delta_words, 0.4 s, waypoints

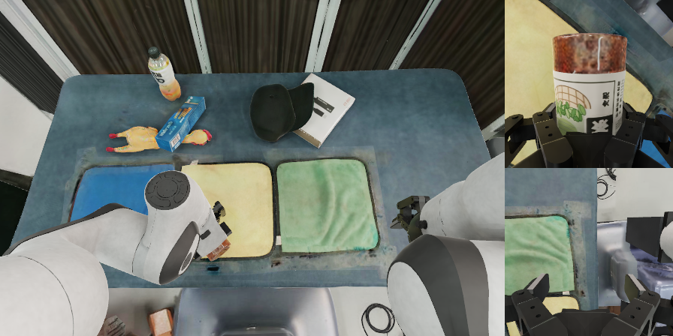R 239 535 74, -2 100 -4, -4 -5 -100, 85. L -149 757 162, -1 100 2, -77 1 -63, 60. Camera 832, -3 91 40, 100 3 0

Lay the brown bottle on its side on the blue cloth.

L left 171 up 13 away 27 tipnear 1 cw 1 tipright 1 close 39
